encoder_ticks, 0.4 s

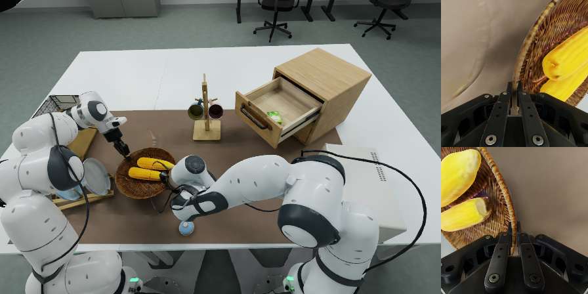R joints 41 18 16 -124 10 172 82, 362 198 83, 21 49 -85, -51 -69 -52, 9. L joints 9 24 -2 -98 -13 91 52, 524 416 86, -42 -34 -84, -51 -68 53, 9. Camera -103 -59 961, 62 1 -79, -1 -100 -2
2517,2249,2232,637,2158,4004,2986,9,2154,2315,2023,935,1895,3086,2641,9

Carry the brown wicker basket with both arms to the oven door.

2506,2182,2240,653,2172,3914,2981,0,2155,2276,2024,967,1894,3015,2617,0
